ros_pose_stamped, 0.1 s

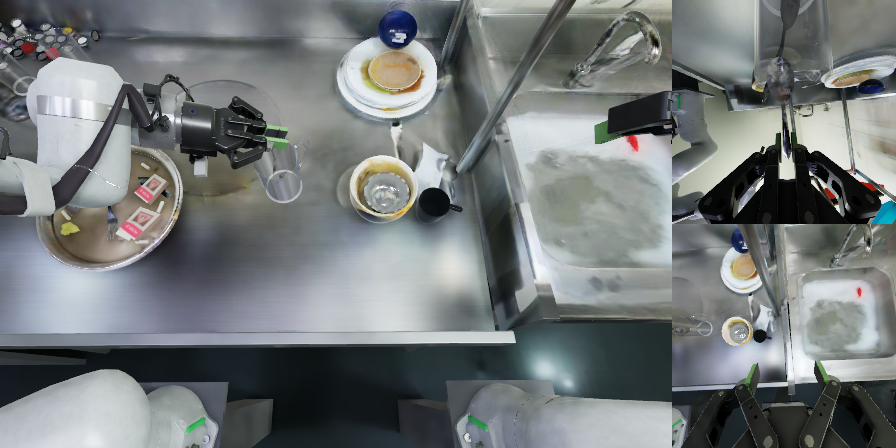R 343 -362 379, 47 1 -88, -2 -100 -2, 88. L 477 100 212, 12 -92 -37, 99 9 11, 18. Camera 74 3 699, 43 -1 -90, -1 -100 0
right_pose: {position: {x: 0.3432, y: -0.3622, z: 0.3788}, orientation: {x: -0.971, y: 0.010, z: -0.240, w: 0.006}}
right_gripper: {position: 0.0875}
left_pose: {position: {x: 0.4766, y: 0.1004, z: 0.2118}, orientation: {x: 0.583, y: 0.588, z: -0.343, w: 0.444}}
left_gripper: {position: 0.0178}

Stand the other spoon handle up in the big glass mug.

right_gripper: {position: 0.0876}
left_pose: {position: {x: 0.4878, y: 0.1138, z: 0.1760}, orientation: {x: 0.563, y: 0.568, z: -0.375, w: 0.470}}
left_gripper: {position: 0.0000}
